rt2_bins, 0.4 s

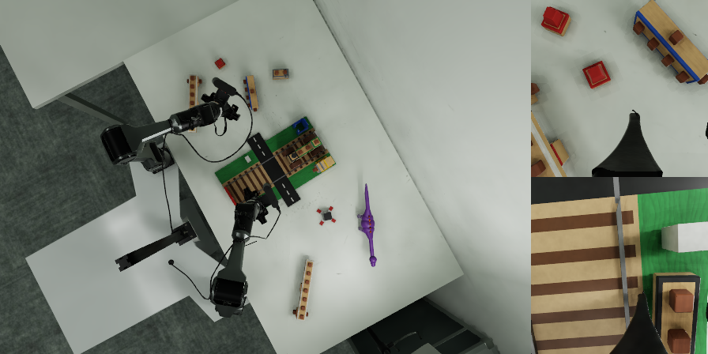R 255 -35 31, 20 0 -98, 0 -100 0, 47. L 327 336 123, 38 22 -90, 50 -87 0, 55. Camera 294 -5 1331, 2 4 -100, 88 -47 0

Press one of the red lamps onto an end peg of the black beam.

0 129 116 162 138 122 113 132 128 145 117 132 123 163 113
